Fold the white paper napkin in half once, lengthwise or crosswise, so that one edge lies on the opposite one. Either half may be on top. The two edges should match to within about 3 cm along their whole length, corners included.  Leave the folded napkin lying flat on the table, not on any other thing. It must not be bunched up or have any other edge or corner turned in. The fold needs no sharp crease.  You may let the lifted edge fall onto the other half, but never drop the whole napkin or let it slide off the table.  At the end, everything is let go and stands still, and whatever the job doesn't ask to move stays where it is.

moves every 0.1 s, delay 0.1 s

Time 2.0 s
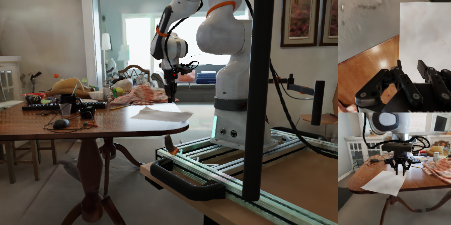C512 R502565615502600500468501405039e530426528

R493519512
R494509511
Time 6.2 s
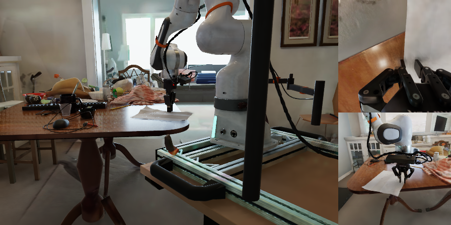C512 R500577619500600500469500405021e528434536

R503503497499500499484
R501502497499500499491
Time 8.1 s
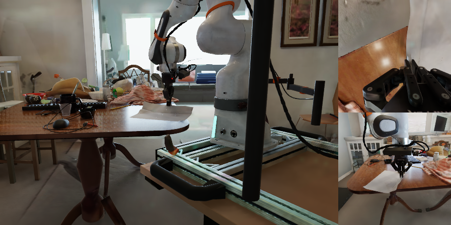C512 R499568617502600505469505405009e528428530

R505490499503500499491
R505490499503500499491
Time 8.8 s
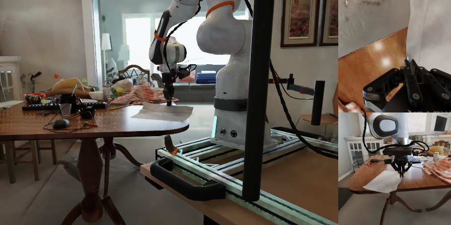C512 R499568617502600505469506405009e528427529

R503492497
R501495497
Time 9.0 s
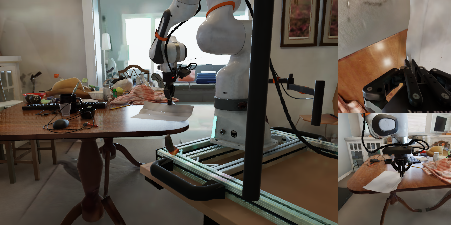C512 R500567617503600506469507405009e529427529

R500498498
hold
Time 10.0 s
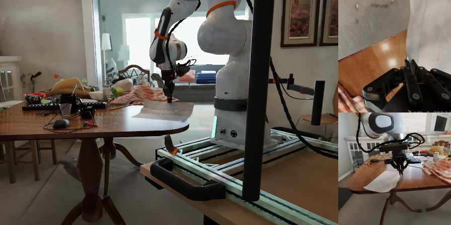C512 R500563617506599513469514406009e528424525

R479462439516500496491
R481476441515501497491
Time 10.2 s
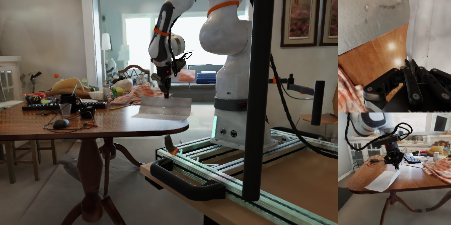C512 R495555609511596525471527408009e527417514

R485488449514501498491
R485502456515501497491
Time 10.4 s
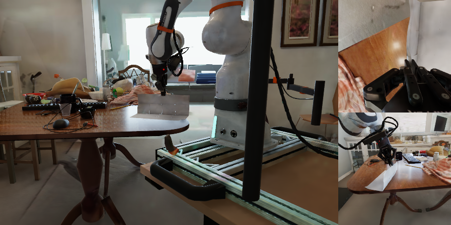C512 R491551600513593533473535411009e529413507

R484511463517501496491
R486513473515501496491
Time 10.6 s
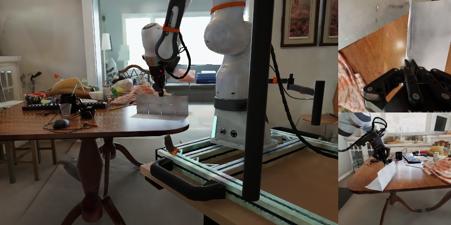C512 R489552592514590540473543414009e529412503

R486517477517502495491
R487520481519502493491
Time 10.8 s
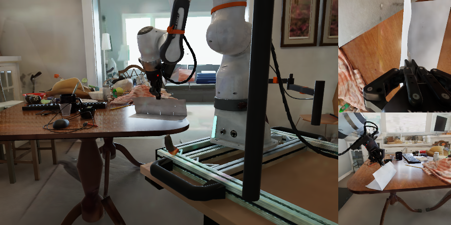C512 R486554587514588546474548416009e528412502

R488519487518502493491
R485522484516502493491
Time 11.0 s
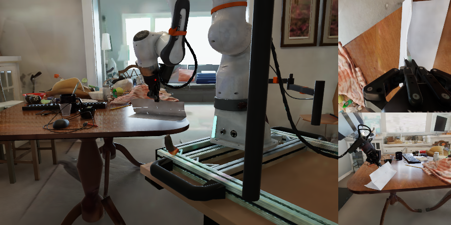C512 R484556582516584552475555420009e526412501

R483523482515502493491
R485519486513502494491
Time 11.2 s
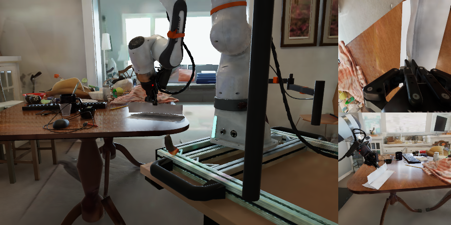C512 R482559578518579558476561425009e522413500

R484520482510501495491
R484520480508501496491
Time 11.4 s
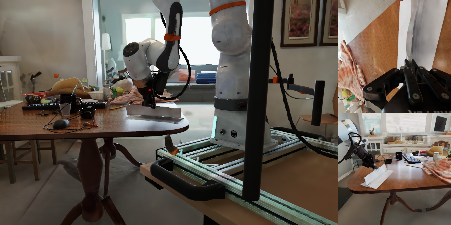C512 R480563572520575563477566429009e517415499

R485518479506501497491
R486515478504501497491
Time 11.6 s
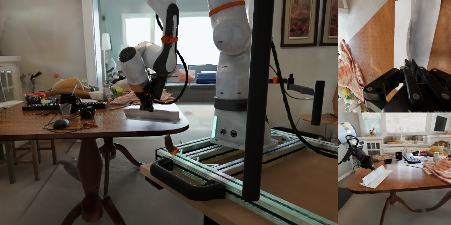C512 R477566568521573565477568430009e514417498

R490510485503501497523
R494506492502502497523
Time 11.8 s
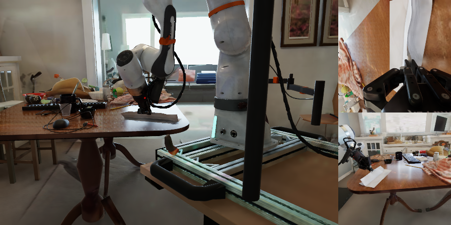C512 R475568564520572566478569431009e511418497

R497499496502503497523
R498495497502503497513
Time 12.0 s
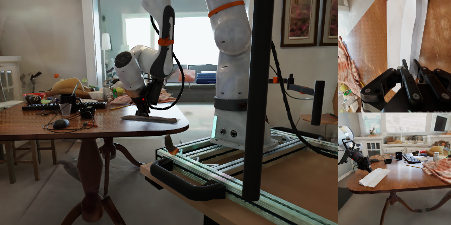C512 R474569562519572566478569431023e510418496

R497483493496503499500
R495472488489502501500
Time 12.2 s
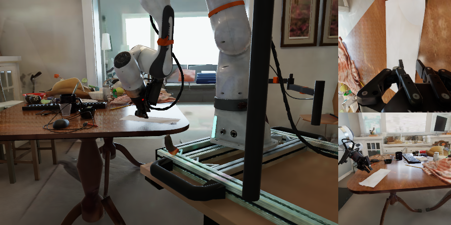C512 R474569561520572566478569431032e511418496

R495459488484501503500
R497451490480500505500
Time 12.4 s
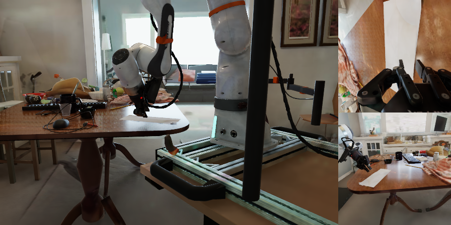C512 R472566559520576562476566428031e513416495

R501446495478500506500
R504446498477500506500
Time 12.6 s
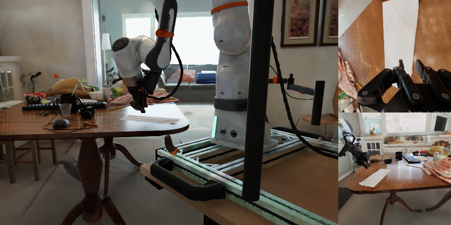C512 R471560557518582555474558423031e521412493

R505460500484499504500
R505476500490498502500
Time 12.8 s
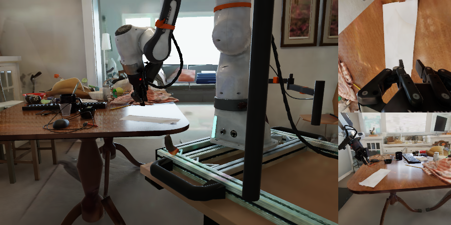C512 R471553557516588546471548417031e530409492

R505490498495498500500
R503499498496499499500
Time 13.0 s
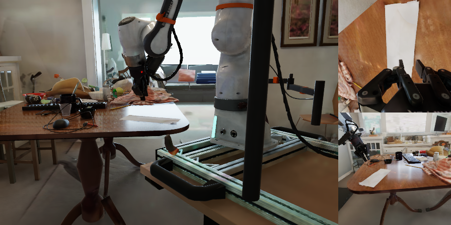C512 R471548557514589543471545416031e534408490

R502501500497499499500
R500500501497500499500
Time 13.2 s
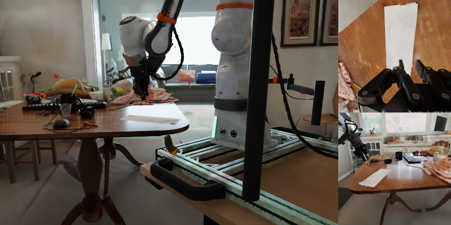C512 R472548556514590542471544415031e536407490

R500500502
R500499503
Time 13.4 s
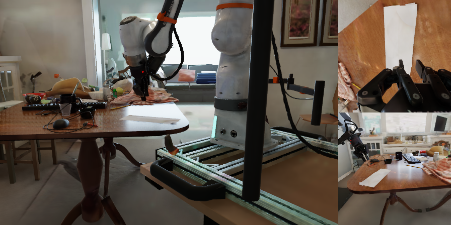C512 R472548556514590542471544415031e536407490

R499499503
R499499503
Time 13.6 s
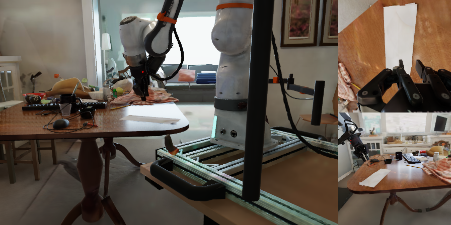C512 R472549556514590542471544415031e536407490

R499499503
R499499503
R499499503
R499499504
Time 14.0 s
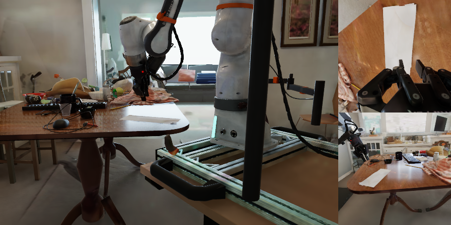C512 R472549556514590541471543415031e536407490

R499498504
R498499504
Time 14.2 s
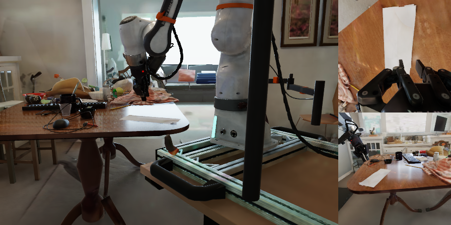C512 R473549556514591540471542414031e536407490

R498499502
R498500501
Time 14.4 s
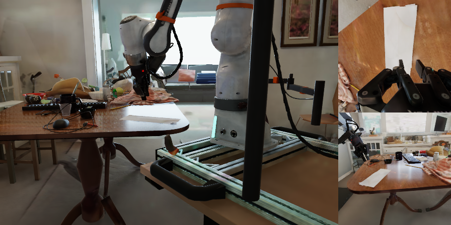C512 R472548556514591540471542414031e536407490

hold
hold
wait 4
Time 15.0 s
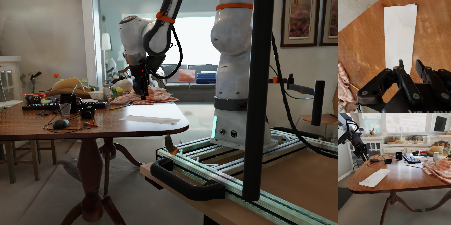C512 R472548557514591540472542414031e536407490

hold
hold
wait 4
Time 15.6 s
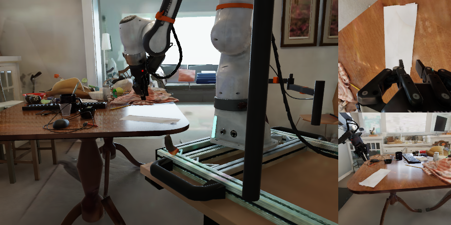C512 R472548557514591540472542414031e535407490

hold
hold
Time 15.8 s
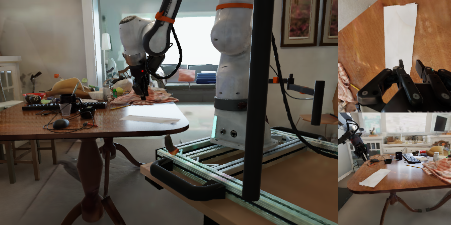C512 R472548557514591540472542414031e535407490

hold
hold
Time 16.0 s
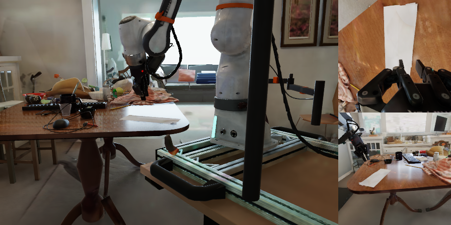C512 R472548557514591540472542414031e535407490

hold
hold
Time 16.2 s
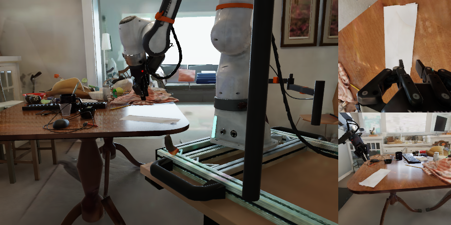C512 R472548557514591540472542414031e535407490

hold
hold
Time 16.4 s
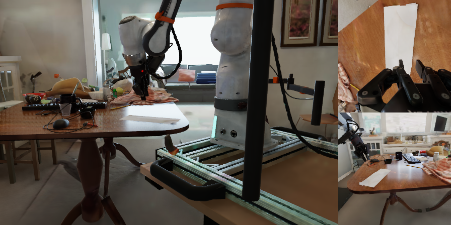C512 R472548557514591540472542414031e535407490

done
